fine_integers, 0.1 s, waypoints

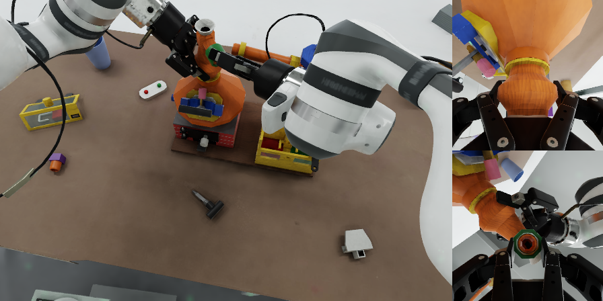R 579 96 319, 49 85 -18, -54 46 70, 36. L 619 126 240, -7 -70 -71, 99 -12 1, 73. Camera 140 4 763, 45 8 -89, 19 -98 1
57859,9630,31868,-2479,19389,13011,3645,61921,12568,24045,18761,16644,-7642,7294

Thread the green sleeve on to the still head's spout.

58350,9979,31937,-2370,19414,13018,0,61861,12561,24022,18823,16643,-7647,3294
